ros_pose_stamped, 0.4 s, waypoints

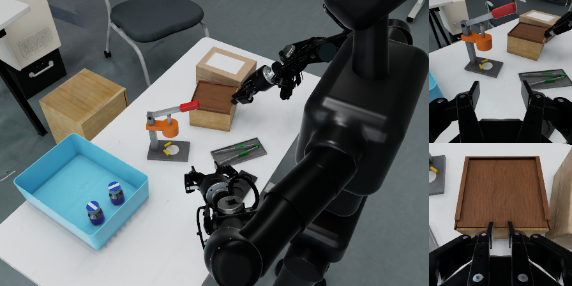R 411 -211 98, 62 20 -76, 30 -95 -1, 23. L 314 160 180, 64 -63 -43, -70 -71 0, 61. Camera -55 756 1068, 33 -58 -75, -86 -50 1
right_pose: {position: {x: 0.4110, y: -0.2113, z: 0.0983}, orientation: {x: -0.928, y: -0.142, z: -0.340, w: 0.058}}
right_gripper: {position: 0.0234}
left_pose: {position: {x: 0.3136, y: 0.1598, z: 0.1805}, orientation: {x: 0.781, y: -0.322, z: 0.495, w: 0.202}}
left_gripper: {position: 0.0607}

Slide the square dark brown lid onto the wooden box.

right_pose: {position: {x: 0.4158, y: -0.2121, z: 0.0980}, orientation: {x: -0.928, y: -0.141, z: -0.340, w: 0.055}}
right_gripper: {position: 0.0239}
left_pose: {position: {x: 0.3137, y: 0.1597, z: 0.1806}, orientation: {x: 0.781, y: -0.323, z: 0.495, w: 0.202}}
left_gripper: {position: 0.0615}
